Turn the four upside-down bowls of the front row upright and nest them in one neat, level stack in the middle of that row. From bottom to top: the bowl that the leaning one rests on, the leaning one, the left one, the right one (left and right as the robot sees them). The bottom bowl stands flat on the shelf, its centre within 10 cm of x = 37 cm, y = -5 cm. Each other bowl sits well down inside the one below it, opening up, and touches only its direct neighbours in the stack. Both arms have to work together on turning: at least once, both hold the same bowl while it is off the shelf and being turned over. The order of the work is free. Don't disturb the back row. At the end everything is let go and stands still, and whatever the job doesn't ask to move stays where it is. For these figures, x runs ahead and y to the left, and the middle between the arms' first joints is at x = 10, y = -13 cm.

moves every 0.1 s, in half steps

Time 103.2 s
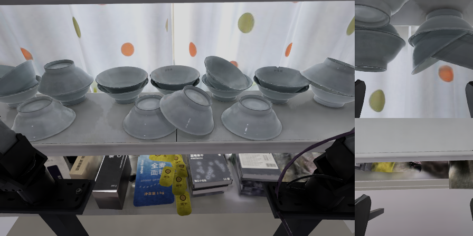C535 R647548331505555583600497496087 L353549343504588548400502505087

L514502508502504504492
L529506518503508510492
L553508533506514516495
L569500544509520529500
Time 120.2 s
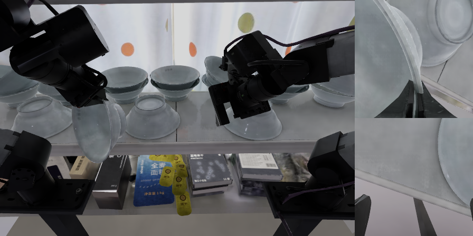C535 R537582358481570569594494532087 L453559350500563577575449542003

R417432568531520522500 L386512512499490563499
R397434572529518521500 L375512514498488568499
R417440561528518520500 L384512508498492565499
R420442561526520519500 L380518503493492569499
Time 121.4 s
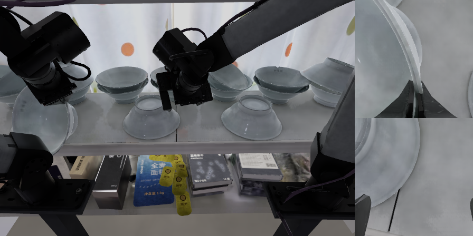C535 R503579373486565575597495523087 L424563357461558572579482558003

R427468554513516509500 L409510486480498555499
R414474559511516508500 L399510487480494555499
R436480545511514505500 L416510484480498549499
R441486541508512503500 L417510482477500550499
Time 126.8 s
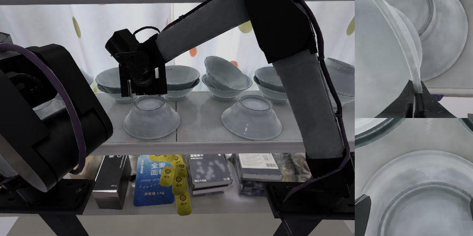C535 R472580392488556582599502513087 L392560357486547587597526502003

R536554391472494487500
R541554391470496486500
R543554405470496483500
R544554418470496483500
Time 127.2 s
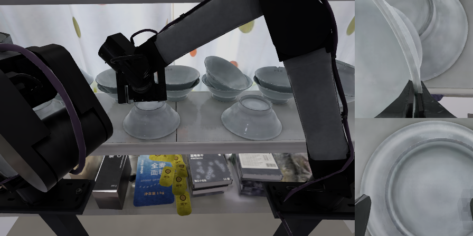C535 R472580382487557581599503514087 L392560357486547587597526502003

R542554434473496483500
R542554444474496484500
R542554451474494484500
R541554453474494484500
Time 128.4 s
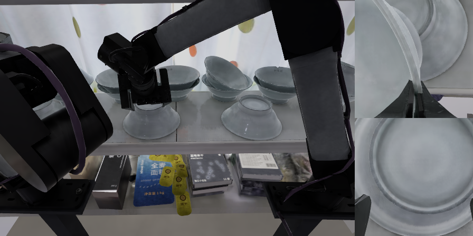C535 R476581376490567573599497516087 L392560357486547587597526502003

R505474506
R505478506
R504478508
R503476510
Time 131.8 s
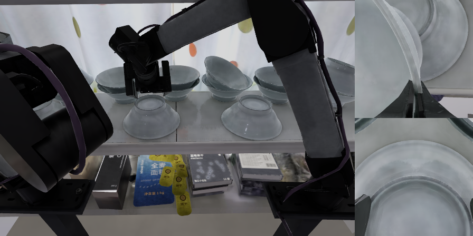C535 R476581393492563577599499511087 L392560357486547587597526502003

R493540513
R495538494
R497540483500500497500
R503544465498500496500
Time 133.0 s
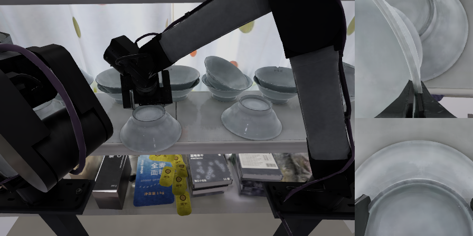C535 R476583378488564576599501515088 L392560357486547587597526502003

R518532464489500492500
R517532470490500490500
R517532473490498490500
R516520474490498490500
R515508479491498491500
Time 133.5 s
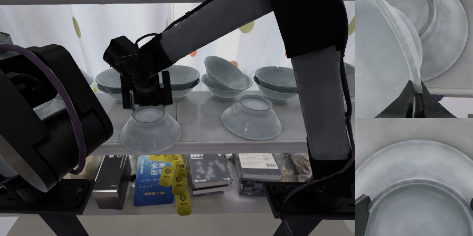C535 R476583378488565575599501515088 L392560357486547587597526502003

R513494485491498491500
R510480490493498493500
R505470496493498493500
R503462502496498495500
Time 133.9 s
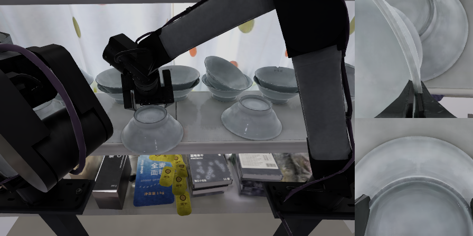C535 R478582376490568573599499515088 L392560357486547587597526502003

R501466506
R499476504
R498480503
R495480504
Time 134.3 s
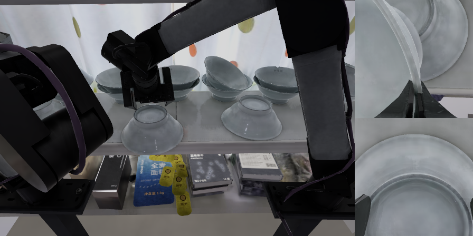C535 R478581376491569572599497516088 L392560357486547587597526502003

R494480505
R494480505
R494482505
R497486505
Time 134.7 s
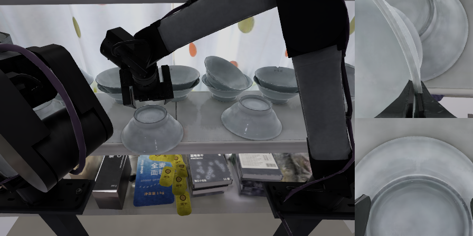C535 R477579376490569572599497516088 L392560357486547587597526502003

R498492503
R499494502
hold
hold
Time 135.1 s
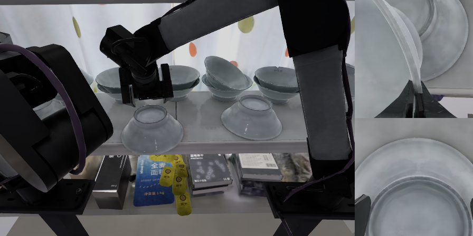C535 R477578376490568572599498516088 L392560357486547587597526502003

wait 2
R503488490
R505478476
R507468466503500500500
R507462459507498497500
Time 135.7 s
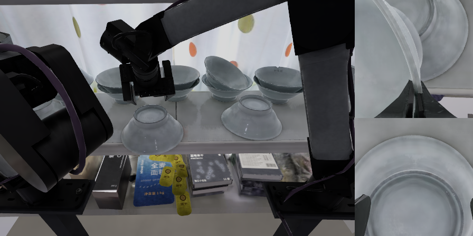C535 R478574374489568572598498517087 L392560357486547587597526502003

R511468454515492493500
R519474457521488488500
R533484460530484479500
R536488464536480474500
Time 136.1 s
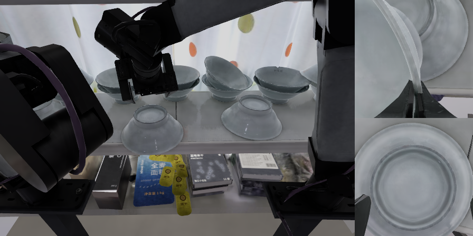C535 R480568366484564576596493526087 L392560357486547587597526502003

R533488467543476471500
R529484469544474473500
R527484473545474471500
R526486477547476472500
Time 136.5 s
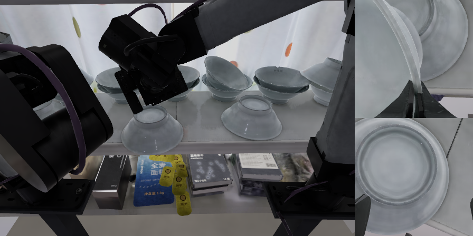C535 R485565359479553582588475539087 L392560357486547587597526502003

R525494476545476471500
R526500474547476469500
R523504475545478471500
R522508476545480471500
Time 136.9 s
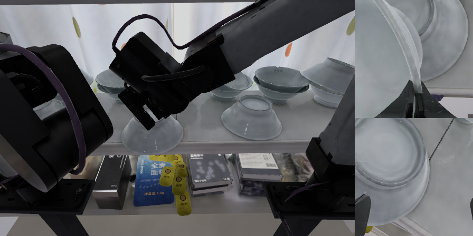C535 R489566353472541587575453547087 L392560357486547587597526502003

R519512474544482470500
R519516474544482470500
R517520470544482470500
R518524468542484469500
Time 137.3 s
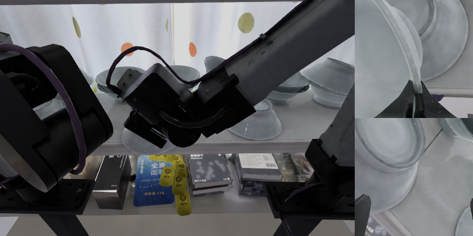C535 R492570348465531588558433546087 L392560357486547587597526502003

R513528468542486469500
R512536467540486467500
R513554468540488462500
R514560466539488459500
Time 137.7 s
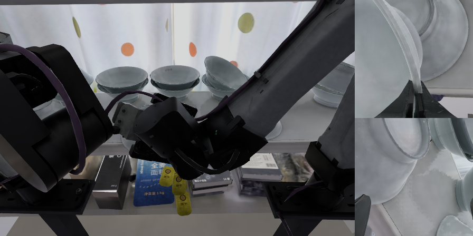C535 R492575342459522588539417539087 L392560357486547587597526502003

R512558467536490460500
R510558465535490461500
R508558471535490461500
R509562474533490460500
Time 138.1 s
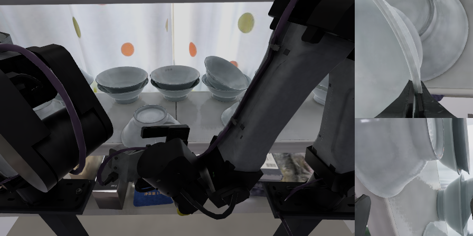C535 R490583336454517587517405528087 L392560357486547587597526502003

R507560483532492459500
R507550487528494464500
R507540493524496473500
R505532496521496478500
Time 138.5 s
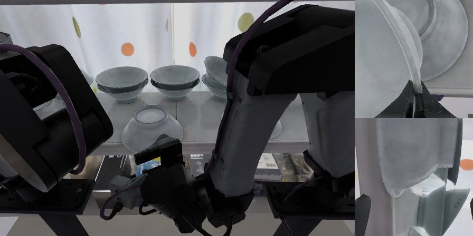C535 R488590335452516586496401516087 L392560357486547587597526502003

R503528500517496483500
R500526500515498486500
R499526502514498488500
R502524501510498490500
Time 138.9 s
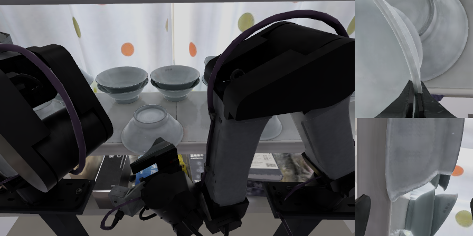C535 R487592334451513586488401509087 L392560357486547587597526502003

R504526505510498490500
R501528506508496489500
R501530506507496490500
R505526506505498493500
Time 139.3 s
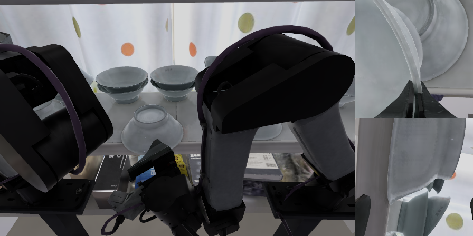C535 R486593334450512586484401505087 L392560357486547587597526502003

R507522505
R508522503
R509524504
R511526505
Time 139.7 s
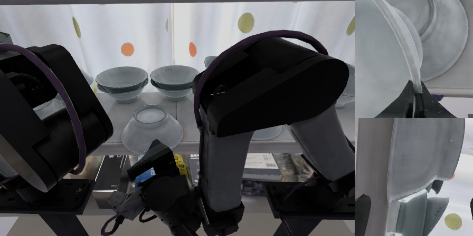C535 R486594335450512586484401504087 L392560357486547587597526502003

R509522504
R508512503
R506504502
R504502501
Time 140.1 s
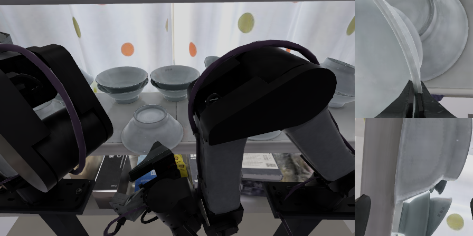C535 R486596335450511586484401504087 L392560357486547587597526502003

R506504502
R506504502
R506504502
R503504500
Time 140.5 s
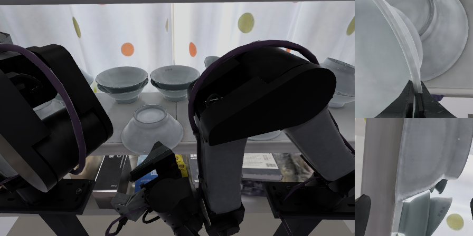C535 R486596335450512586483401504087 L392560357486547587597526502003

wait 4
R496500512
R492502521500502500500
R486502534
R480500538498502503500
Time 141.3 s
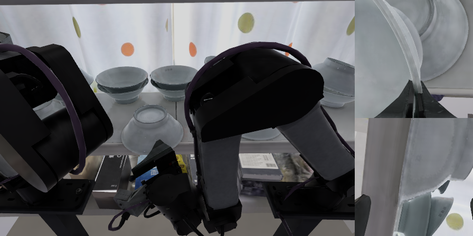C535 R487598339452513587481402504087 L392560357486547587597526502003

R470494535498500506500
R462490532499498509500
R462490529500496507500
R462490529499496504500
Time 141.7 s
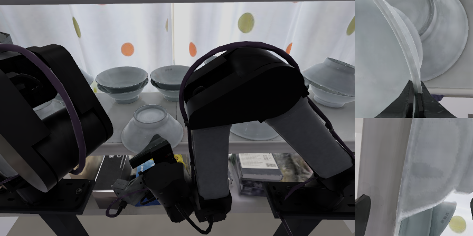C535 R485598345453514587481402505087 L392560357486547587597526502003

R463490528501496506500
R464490526501496506500
R472492515
R477490505499496504500
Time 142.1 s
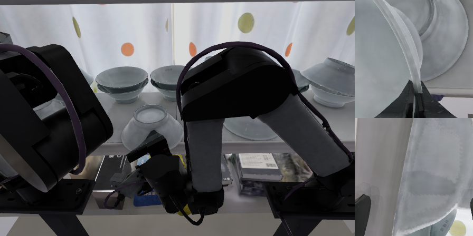C535 R482598349453514587481402505087 L392560357486547587597526502003

R480478500500496507500
R481468499500498507500
R483454500501498508500
R486440500501498508500
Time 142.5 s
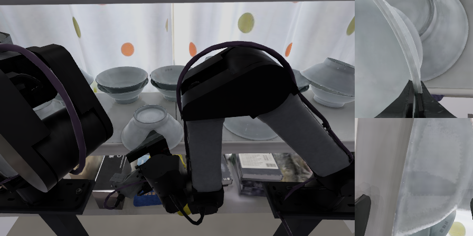C535 R482598349452514587481402505087 L392560357486547587597526502003

R488424503502498511500
R491414506503500512500
R495418514505500511489
R497424518506500509489
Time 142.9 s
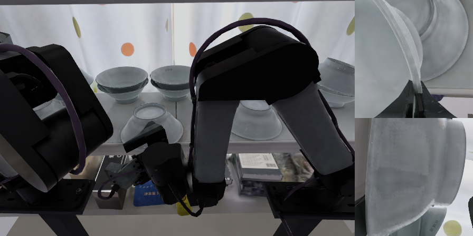C535 R481589350452511587485401504081 L392560357486547587597526502003

R497426525507498510473
R495424528508498513479
R492426529507498515463
R489424529507498517474
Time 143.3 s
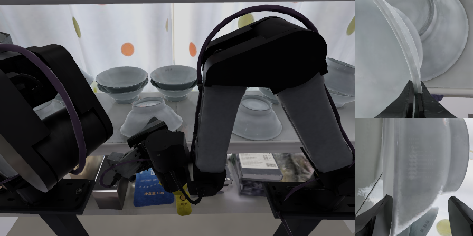C535 R482585355452509587484401502041 L392560357486547587597526502003

R487422528508496520460
R486420527508496520466
R483408537508496523477
R483410547507496517483
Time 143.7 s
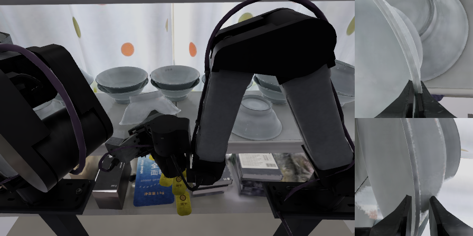C535 R481577360451503587492400499013 L392560357486547587597526502003

R481412558507498515486
R481416565507498510489
R490420532505498503492
R501422496502496497495
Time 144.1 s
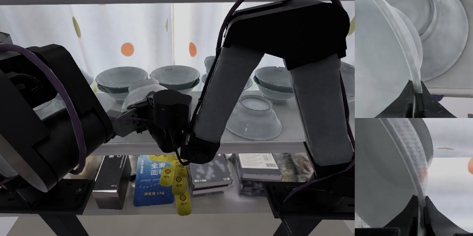C535 R480565369451497587500400496003 L392560357486547587597526502003

R509434474497498498500
R514440470494500505500
R514440473489502522500
R520440480483506534500
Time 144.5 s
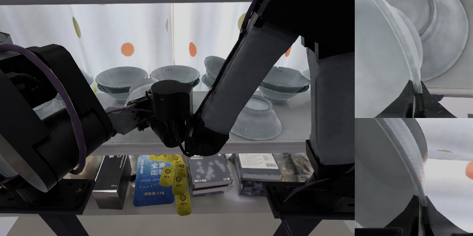C535 R481562366450503586496400501003 L392560357486547587597526502003

R526438484476510547498
R532438486472514553498
R534442487468516558498
R534446487467516560498
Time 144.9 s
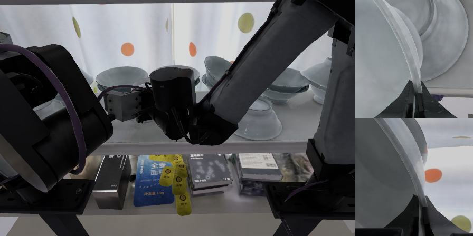C535 R484560365453507588513402515003 L392560357486547587597526502003

R533452489467516560498
R533454489466516562498
R531456490467518563498
R530458492467518563498
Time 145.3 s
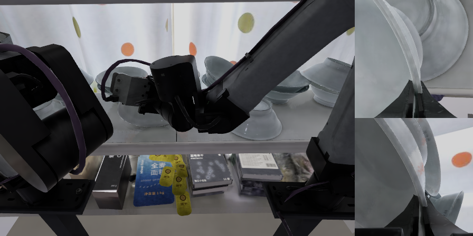C535 R488560363456514589533410530003 L392560357486547587596526502003

R529458494469520561498
R527458497471520558498
R521458498476518551498
R517462500478516548498
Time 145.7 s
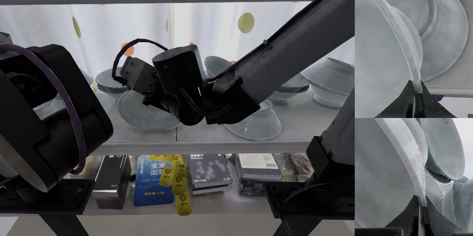C535 R492561362459519589550423539003 L392560357486547587596526502003

R514464500477516545498
R514466498476514547498
R507464497482510539498
R500462497489506529498
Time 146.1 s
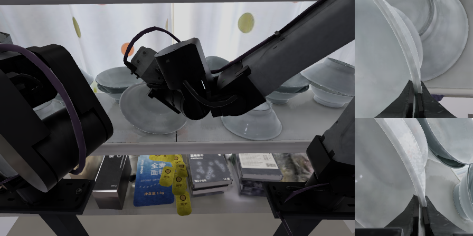C535 R496561363463523590562434542003 L392560357486547587596526502003

R492460497495502524498
R491458496498500520498
R491458496499500519498
R490458497499500519498
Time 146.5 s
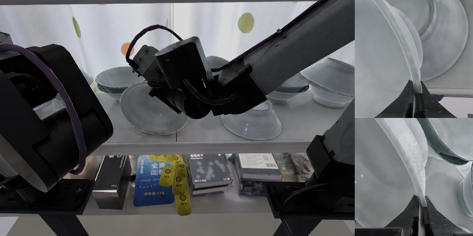C535 R496562363463524590564436543003 L392560357486547587596526502003

R490458497500500517498
R490460500503500517498
R493462503505502513498
R496472502505502511498
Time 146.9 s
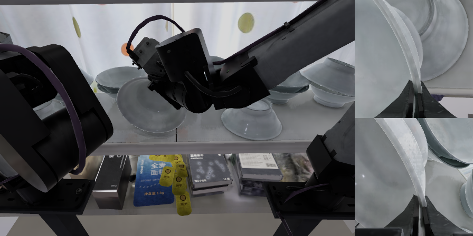C535 R495558362462523589566439544003 L392560357486547587596526502003

R496482502503502507498
R498490503504502505498
R499492504
R500492503
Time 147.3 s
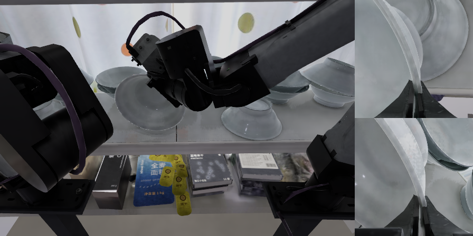C535 R494557362461522589568441544003 L392560357486547587596526502003

R502496501
hold
R504502501
R506502502
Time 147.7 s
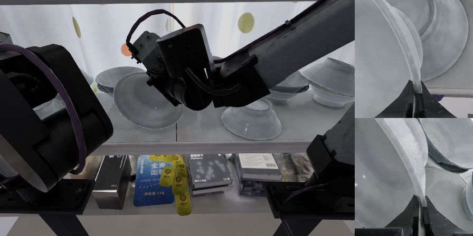C535 R494556363461521590569442544003 L392560357486547587596526502003

R506504502
R504504501
R503504500
R503506500
